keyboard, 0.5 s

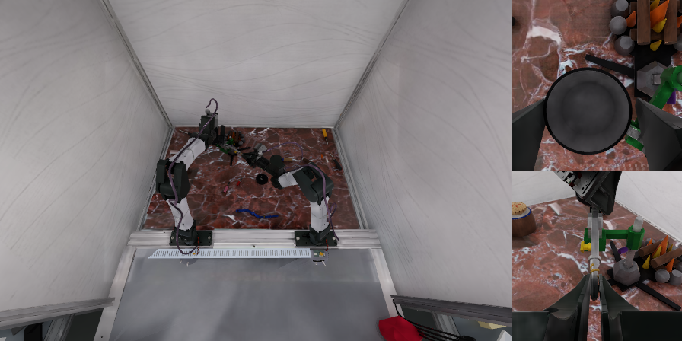R -49 799 572, -83 -12 54, 55 -7 83, 8. L -223 807 689, -2 64 77, 100 7 -4, 78. Camera 964, 1 86 51, 100 -1 0

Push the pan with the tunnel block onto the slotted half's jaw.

R> r3 j1 x8 L> d10 f2 s6 x1
